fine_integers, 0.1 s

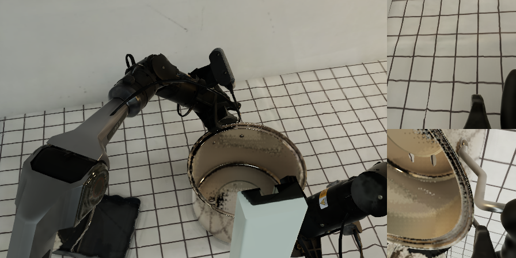R 139 -124 138, 24 49 -83, -96 0 -28, 46. L 430 -125 138, 14 -70 -70, -99 -4 -16, 46. Camera -178 78 813, 64 -14 -76, -21 -98 0
13867,-12392,13832,-18861,17523,2215,4584,42953,-12528,13842,17860,-18380,9015,4572

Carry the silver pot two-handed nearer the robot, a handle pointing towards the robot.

12853,-13218,15753,-18985,17592,2496,4614,42224,-11422,17032,17714,-18699,8809,5044
